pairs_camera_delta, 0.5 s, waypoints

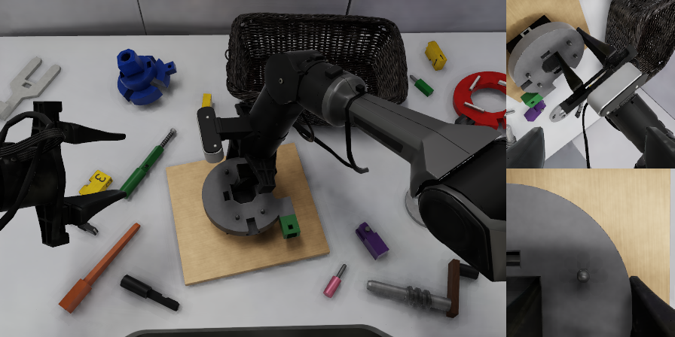R -24 5 733, -36 54 76, -23 -84 48, 46. L -157 -3 533, 62 -12 77, 1 -99 -17, 56. Camera 698, 1 -50 -87

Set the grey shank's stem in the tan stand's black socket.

R: position x=+0 y=+3 z=+5 rotation rx=+0.0 ry=+0.0 rz=-0.1 grip=-39 | L: position x=+0 y=+0 z=+0 grip=+1
